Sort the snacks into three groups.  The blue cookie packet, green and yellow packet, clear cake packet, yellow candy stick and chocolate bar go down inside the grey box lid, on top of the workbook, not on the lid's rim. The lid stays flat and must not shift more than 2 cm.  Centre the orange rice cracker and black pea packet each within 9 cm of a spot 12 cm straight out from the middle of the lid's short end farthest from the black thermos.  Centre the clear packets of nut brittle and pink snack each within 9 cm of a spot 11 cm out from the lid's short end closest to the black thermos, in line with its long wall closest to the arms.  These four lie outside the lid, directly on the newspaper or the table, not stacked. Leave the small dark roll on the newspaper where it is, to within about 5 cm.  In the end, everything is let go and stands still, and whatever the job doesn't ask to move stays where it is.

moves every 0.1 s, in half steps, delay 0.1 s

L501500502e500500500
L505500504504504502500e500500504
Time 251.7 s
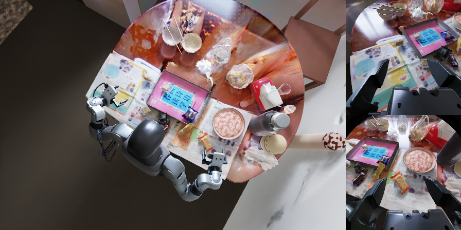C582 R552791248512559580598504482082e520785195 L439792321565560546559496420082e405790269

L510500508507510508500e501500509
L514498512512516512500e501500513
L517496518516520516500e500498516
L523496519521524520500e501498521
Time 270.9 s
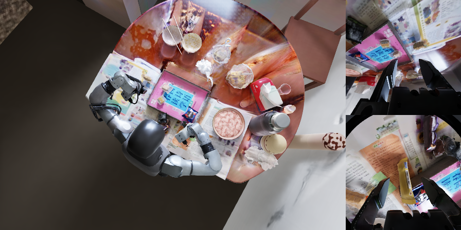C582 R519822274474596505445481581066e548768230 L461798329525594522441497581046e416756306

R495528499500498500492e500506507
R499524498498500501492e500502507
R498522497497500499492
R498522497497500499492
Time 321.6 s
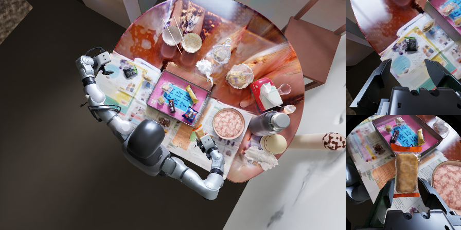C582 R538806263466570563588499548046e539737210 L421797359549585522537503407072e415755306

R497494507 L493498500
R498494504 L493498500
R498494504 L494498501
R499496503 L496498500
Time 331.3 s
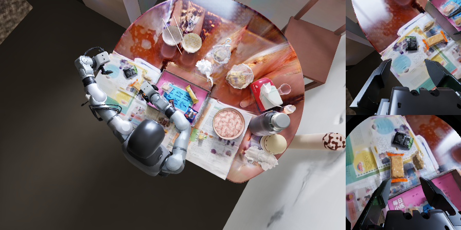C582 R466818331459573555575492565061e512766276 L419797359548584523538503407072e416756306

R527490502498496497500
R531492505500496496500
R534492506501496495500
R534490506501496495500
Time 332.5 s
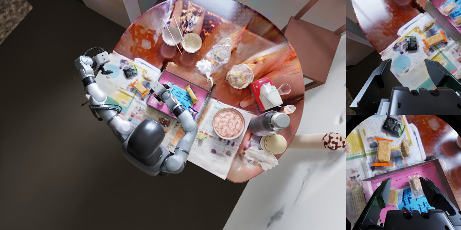C582 R482817331464578550570487571061e520761274 L419797359548584523538503407072e416756306

R525488506
R526490508502498496500
R521490508
R519488508502498496500
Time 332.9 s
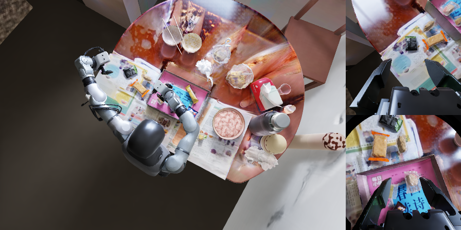C582 R486817331464580549567486573061e521760274 L419797359548584523538503407072e416756306

R519488508
R519488508
R519490508
R515490510
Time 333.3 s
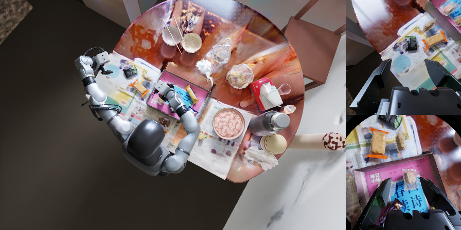C582 R488816331465580548567485573061e522759274 L419797359548584523538503407072e416756306

R514490508
R514490508
R514490508
R514490508
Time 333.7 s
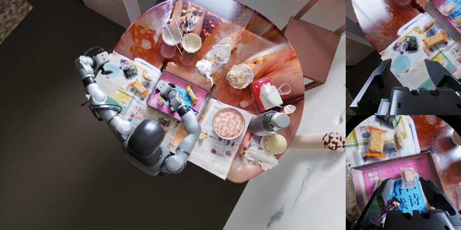C582 R490816331465580548567485573061e523759273 L419797359548584523538503407072e416756306

R514490508
R514490508
R514490508
R516492507
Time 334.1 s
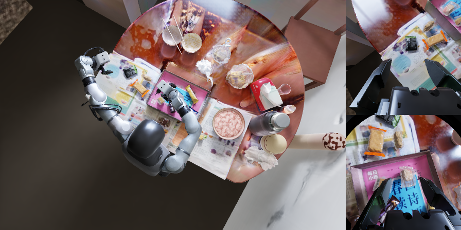C582 R491816331465580548566485573061e523759273 L419797359548584523538503407072e416756306

R516492507
R514492508
R513492506
R513492506
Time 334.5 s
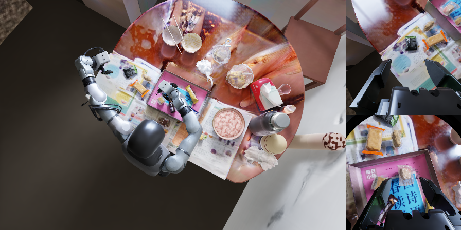C582 R493816331465580548566485573061e524759273 L419797359548584523538503407072e416756306

R511492507
R509492507
R507494508
R507494508
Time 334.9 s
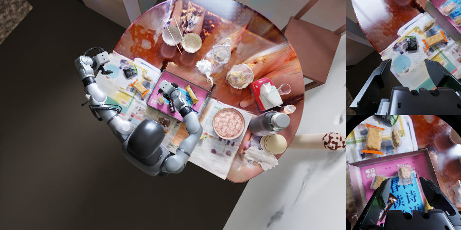C582 R493815331465580548566485573061e524758272 L419797359548584523538503407072e416756306

R507494508
R502494503
R502494503
R501496502
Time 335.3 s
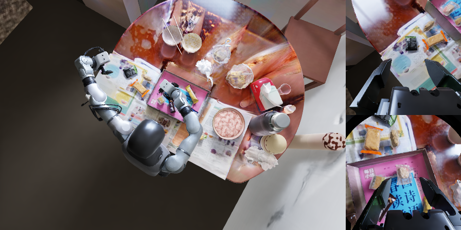C582 R494815332465580549567484573061e525758272 L419797359548584523538503407072e416756306

hold
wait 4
R498512504
R493522509
R495520508
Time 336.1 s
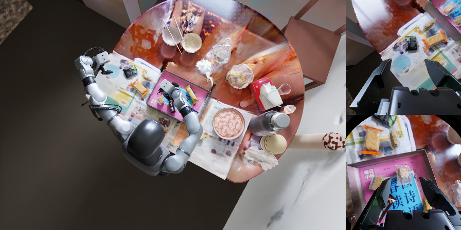C582 R493816333465579550567485572061e524759273 L419797359548584523538503407072e416756306

R498524508
R497528507
R497524507
R500524507
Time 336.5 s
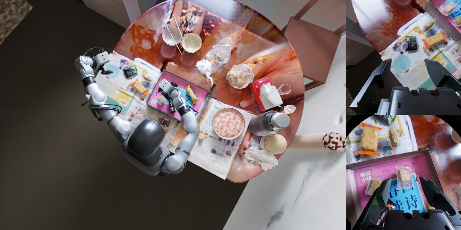C582 R492820334465579550568485572061e521762274 L419797359548584523538503407072e416756306

R495528508
R496524505
R500524507
R498528508
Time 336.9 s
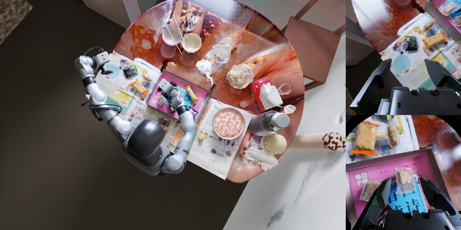C582 R492823336465579550568485572061e518765274 L419797359548584523538503407072e416756306

R499526505
R504520507
R502520503
R499518503
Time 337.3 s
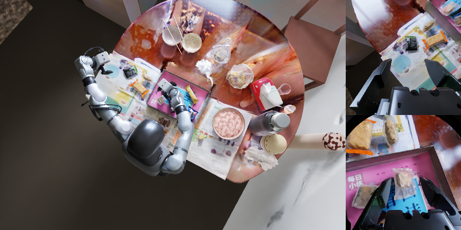C582 R490827337464579550568485572061e514768275 L419797359548584523538503407072e416756306

R504514502
R502510499501498497495
R501508497499498498495
R501506497498498497492
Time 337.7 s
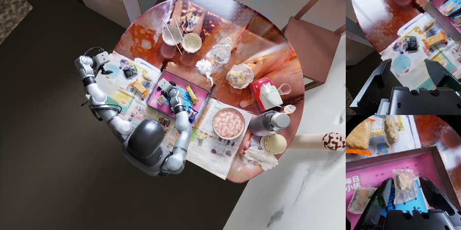C582 R491828337464578551568485572057e512769275 L419797359548584523538503407072e416756306

R501506497498498497492
R501506497500498496492
R501504497501498497492
R499502498499498498492
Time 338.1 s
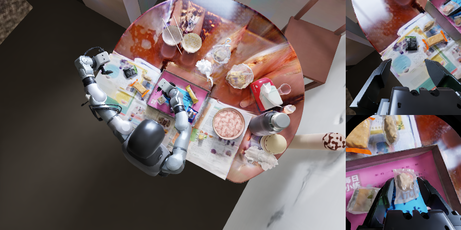C582 R491828337465579550567484572048e512769275 L419797359548584523538503407072e416756306

R501502497499500498492
R502502499500500500492
R499502498500500500495
R502502499500500500495
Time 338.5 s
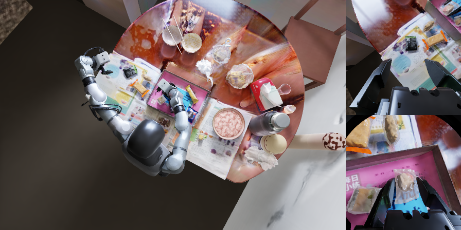C582 R490828337465579550567484572046e512769275 L419797359548584523538503407072e416756306

R500492500498500501506
R499484498
R500462500
R497442502
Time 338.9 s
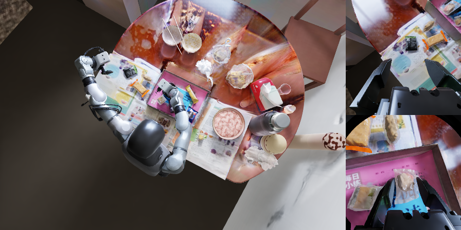C582 R492826337466580549567484573046e514767275 L419797359548584523538503407072e416756306

R491432501
R490432499
R504430479502502515500
R523426461506504526500
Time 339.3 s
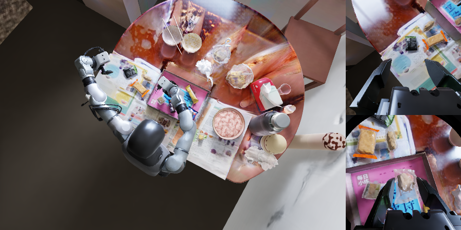C582 R493815336466580550568484572046e520760274 L419797359548584523538503407072e416756306

R509448464505502525500
R477474481502494515500
R473486498502496508500
R489488504
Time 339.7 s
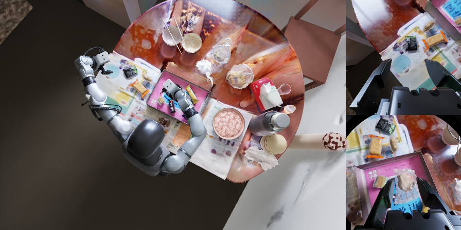C582 R496810331459576551569489571046e529757270 L419797359548584523538503407072e416756306

R491486505
R494488506
R496492505
R498494504
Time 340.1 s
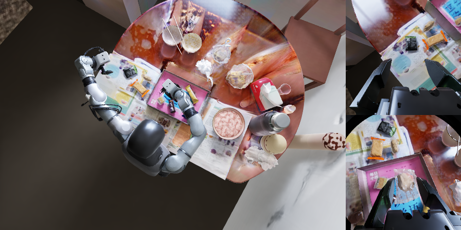C582 R495809332458575552570490571046e529757270 L419797359548584523538503407072e416756306

R499496503
hold
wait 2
R497500499e502502499
R495502496499498505500e503506498
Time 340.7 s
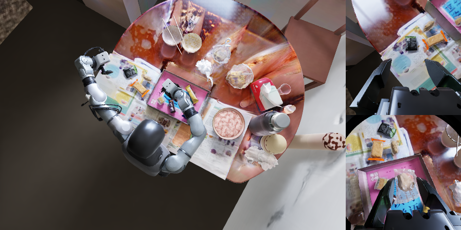C582 R494809332458574552570490571046e529758270 L419797359548584523538503407072e416756306

R491504489497498511500e509516492
R488506484497496518500e513526487
R484504481497496523500e518534483
R484502477499496526500e521540476
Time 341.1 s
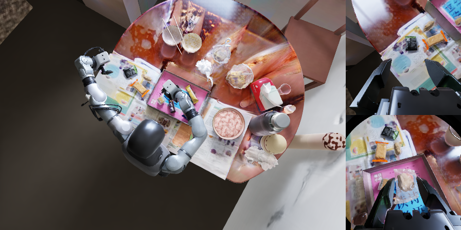C582 R493811329450571550570499571046e531762267 L419797359548584523538503407072e416756306

R487496478502498531500e522546471
R493490476504500535500e524550462
R501482478507502535500e523554456
R513478478511504533500e520556448
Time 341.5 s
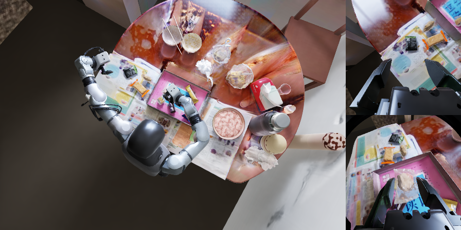C582 R492812324438559551571515569046e535771260 L419797359548584523538503407072e416756306

R529478478514508531500e518556440
R547478474515512526500e516552432
R563480469517516520500e510550424
R575486462516518516500e506546417
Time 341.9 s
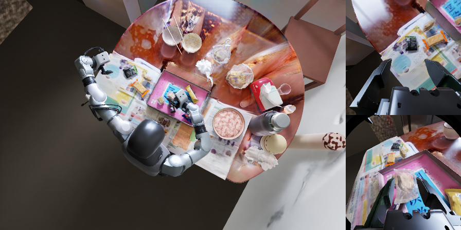C582 R500811319433545560573524564046e538781248 L419797359548584523538503407072e416756306

R589490454516522507500e502540413
R599496443513524499500e498532408
R602502430511526491500e492524405
R608506419507526484500e489514404
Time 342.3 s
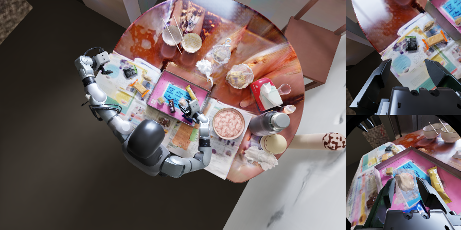C582 R518813308444540572583524551046e537787231 L419797359548584523538503407072e416756306

R604506410503524477500e486504406
R599506401497522472500e482496411
R592506394489518467500e479488415
R585504389486516464500e478482420
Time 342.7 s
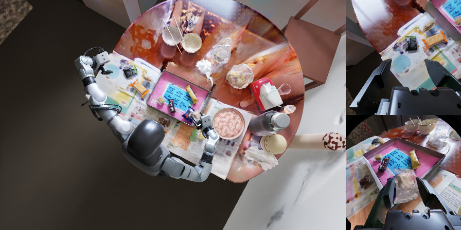C582 R537816290462549579592513536046e534787215 L419797359548584523538503407072e416756306

R575500388481514465500e479474426
R565496391478510464500e479470433
R555492397477506465500e481468441
R547490407476504468500e482468450
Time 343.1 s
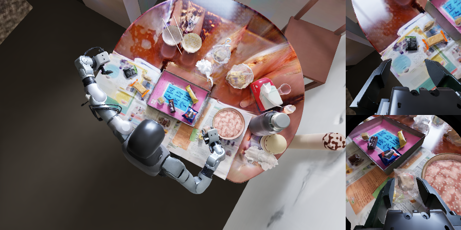C582 R550817270480565574596498527046e531783202 L419797359548584523538503407072e416756306

R536488416476502472500e484468458
R529488427478502476500e486470464
R521490441479500480500e488474472
R513492455484500484500e491480482
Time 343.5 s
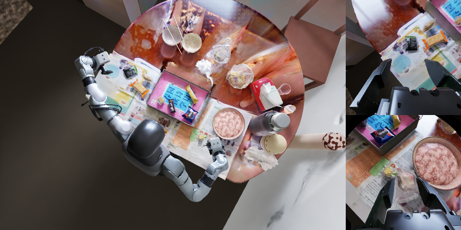C582 R556814257492575565596487526046e528779196 L419797359548584523538503407072e416756306

R508496470488500491500e495486487
R502502480491500496500e495492491
R497506488493498500500
R496506489
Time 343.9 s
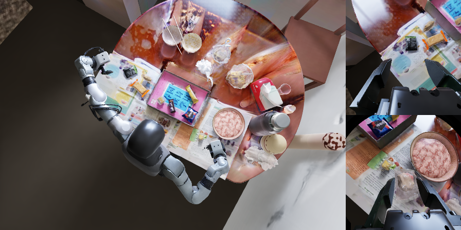C582 R558813255495578563595484526046e528777195 L419797359548584523538503407072e416756306

R495506491
R497506490
R497506490
R496506493
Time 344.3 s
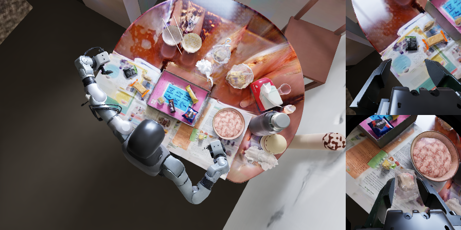C582 R557814254495578562595485527046e528777194 L419797359548584523538503407072e416756306

R497504495
R496502498
hold
hold
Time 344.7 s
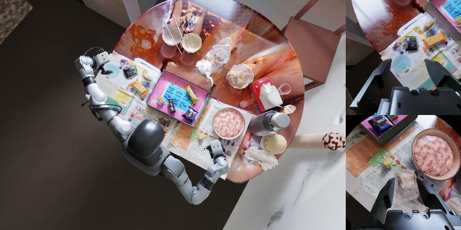C582 R557814254495579561595485527046e527776194 L419797359548584523538503407072e416756306

hold
hold
R500514500500500500490
R500524500
R503524501502502499460
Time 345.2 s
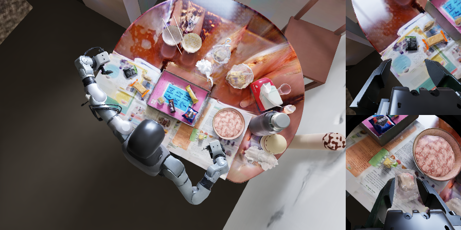C582 R557816253495579561595485528045e527777194 L419797359548584523538503407072e416756306

R503526501502502499460
R503530501502502499460
R501526502
R501526502
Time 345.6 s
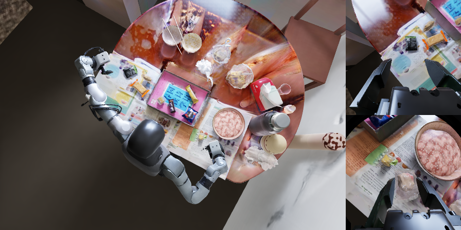C582 R557820253495579561595485527045e526779195 L419797359548584523538503407072e416756306

R501530502
R501526502
R501526502
R499530503
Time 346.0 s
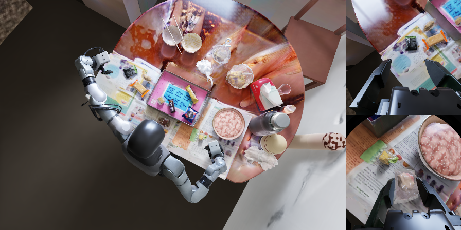C582 R557825253496579561595484527044e526780195 L419797359548584523538503407072e416756306

R499526503
R499522503
R499518503
R499514503
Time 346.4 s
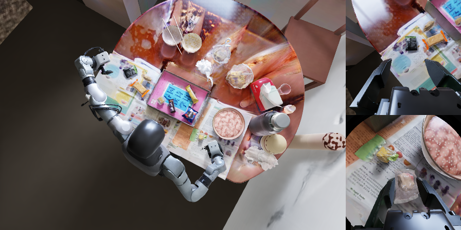C582 R557829253496580560595484527044e525782196 L419797359548584523538503407072e416756306

R499512503
R499506503503500501517
R499504503501500502517
R500502504501500502514
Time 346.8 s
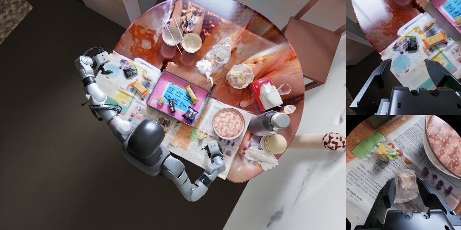C582 R557830253496579561595484528058e525782196 L419797359548584523538503407072e416756306

hold
hold
hold
hold
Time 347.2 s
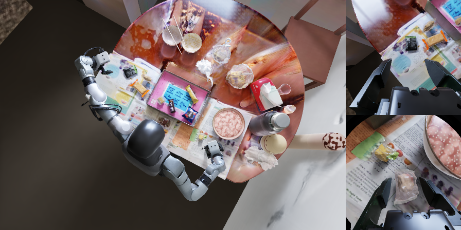C582 R557830253495579561595485528060e525782196 L419797359548584523538503407072e416756306

R498490501
R498480501
R500460500
R501446502
R501438502502500499508
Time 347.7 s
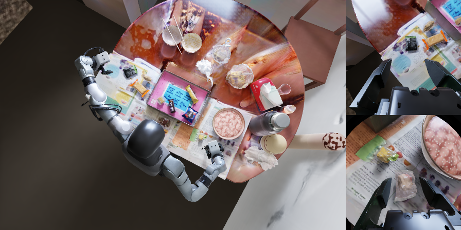C582 R557825253495580560595485528060e526781196 L419797359548584523538503407072e416756306

R499438503503500501508
R499458503
R499478503
R501492502
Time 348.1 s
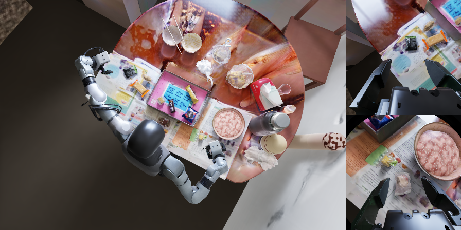C582 R557818253495579561595485527068e527778194 L419797359548584523538503407072e416756306

R500496500
hold
hold
hold
hold
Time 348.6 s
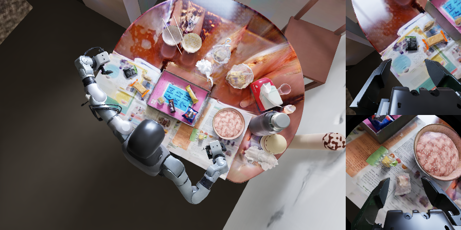C582 R557817253495579561595485528068e528778195 L419797359548584523538503407072e416756306

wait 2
R496500505500496500500e504500502
R485504518500486500500e511500510
R469506537497470499500e524502521
R451510550494452501500e536500532
R441516549488442500500e541496541
R436522538483436499500e543492544
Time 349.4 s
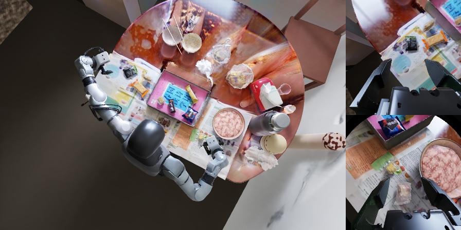C582 R550817262480580557585485550068e533777200 L419797359548584523538503407072e416756306

R438524525478434494500e542486547
R447524508474434492500e539480546
R459522494472438489500e535476542
R472520484471446487500e530474538
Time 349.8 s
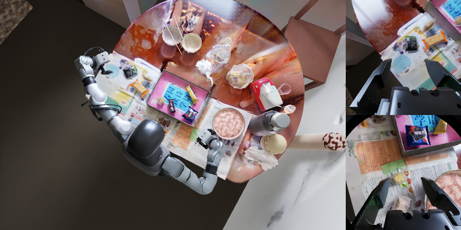C582 R542819266467588535557490581068e540774208 L419797359548584523538503407072e416756306

R486516480474454488500e524476532
R494514478478466490500e516480523
R499512482484480493500e508488514
R501508490492490495500e504494507
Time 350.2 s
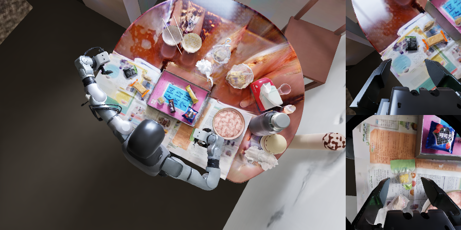C582 R540821263467593515537498593068e543770212 L419797359548584523538503407072e416756306

R503504498
R505500501
R504500502
R504498502
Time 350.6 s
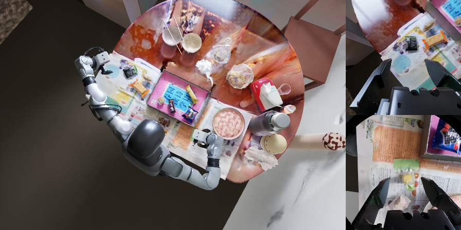C582 R540822263467593514536499593068e544770213 L419797359548584523538503407072e416756306

R504498502
hold
hold
hold
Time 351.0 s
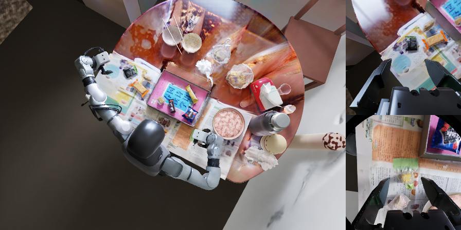C582 R540822263467594514536499593068e544770213 L419797359548584523538503407072e416756306

hold
R498512501
R497522502
R493530504
R491530505
R491532505e503502510
